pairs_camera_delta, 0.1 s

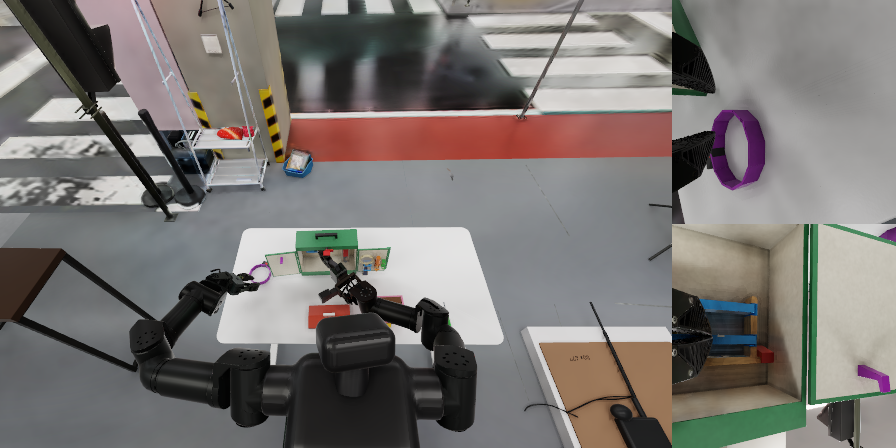R -71 120 1315, -60 -62 51, -4 -61 -79, 0. L -357 254 1326, 44 9 90, -76 -50 42, 37. Camera 1263, -2 -62 -79

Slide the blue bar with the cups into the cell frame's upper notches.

R: position x=-2 y=-3 z=+1 rotation rx=+0.0 ry=-0.2 rz=+0.1 | L: position x=+0 y=+0 z=+0 rotation rx=+0.0 ry=+0.0 rz=+0.0 grip=-1
